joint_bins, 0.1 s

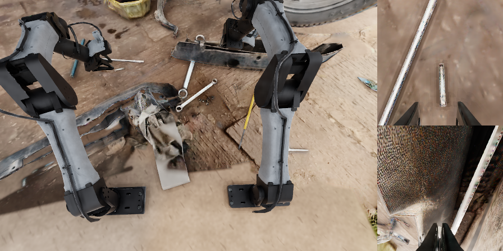R joints 3 150 145 -61 -14 94, 591 -170 91, 38 27 -89, -92 2 -39, 5. L joints 19 158 144 -73 36 94, 534 314 47, 24 -54 -81, -96 -27 -10, 33. Camera 55 1 598, 33 -3 -94, -3 -100 2

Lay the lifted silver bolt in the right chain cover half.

128 130 130 127 128 128 0 128 127 126 129 128 129 86
